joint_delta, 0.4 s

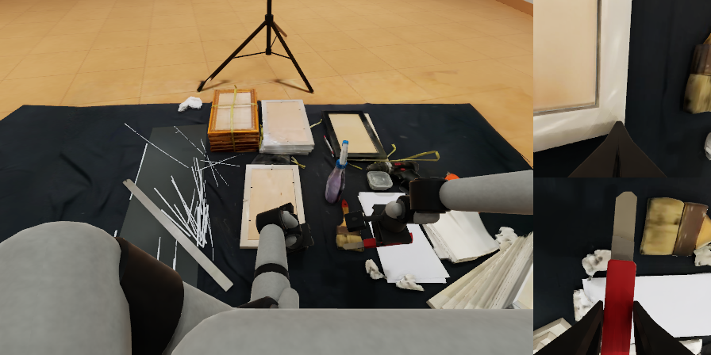R joints -58 48 -91 -89 8 30 -33, 432 -245 145, 7 -1 -100, 100 -1 7, 23. L joints 13 -28 1 -77 -6 58 -8, 485 -68 26, 28 -48 -83, 6 -86 52, 0. Torso joints 21. Base. Camera 64 60 751, 70 -1 -71, 0 -100 1

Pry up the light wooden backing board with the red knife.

R500500500500500500500477 L500502500478501524507500 B500500500
